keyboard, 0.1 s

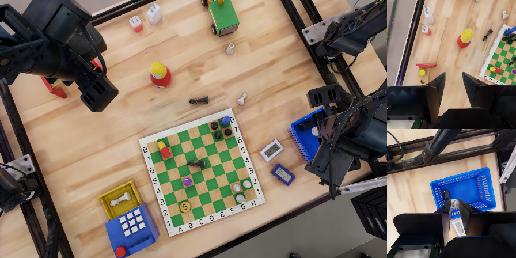R 318 605 66, 25 96 7, 23 1 -97, 13. L -212 518 180, 17 97 18, 68 2 -73, 33. Camera 704, 0 99 11, 100 0 0

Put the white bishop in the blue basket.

R> d1 f7 w1 x13
